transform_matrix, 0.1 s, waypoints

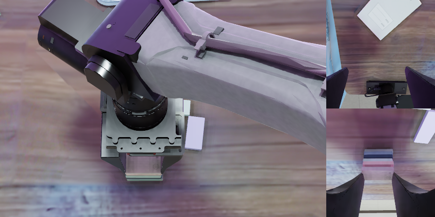R 170 -11 49, -2 -1 -100, 1 -100 1, 42. L 274 359 306, 45 1 -89, 3 -100 0, 87. Camera 0 -28 708, 34 -1 -94, 1 -100 1
right matrix: 1.000 0.008 -0.021 0.170 0.008 -1.000 -0.012 -0.011 -0.021 0.011 -1.000 0.049; gripper: 0.042
left matrix: 0.892 0.035 0.450 0.274 0.033 -0.999 0.013 0.359 0.451 0.003 -0.893 0.306; gripper: 0.087

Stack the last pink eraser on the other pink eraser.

right matrix: 1.000 0.023 -0.018 0.171 0.023 -1.000 -0.016 -0.011 -0.018 0.016 -1.000 0.052; gripper: 0.058
left matrix: 0.892 0.034 0.452 0.274 0.032 -0.999 0.013 0.359 0.452 0.003 -0.892 0.307
